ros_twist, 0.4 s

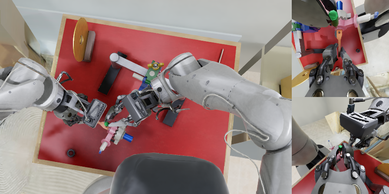R 268 137 238, -61 78 -14, 78 62 2, 10. L 280 200 173, -17 -54 -82, -94 34 -3, 7. Camera 179 26 1255, 16 2 -99, 13 -99 0

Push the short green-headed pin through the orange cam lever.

right_twist: {linear: {x: -0.005, y: 0.012, z: -0.021}, angular: {x: 0.10, y: 0.07, z: -0.07}}
right_gripper: {position: 0.000}
left_twist: {linear: {x: 0.000, y: 0.000, z: 0.000}, angular: {x: 0.00, y: 0.00, z: 0.00}}
left_gripper: {position: 0.000}
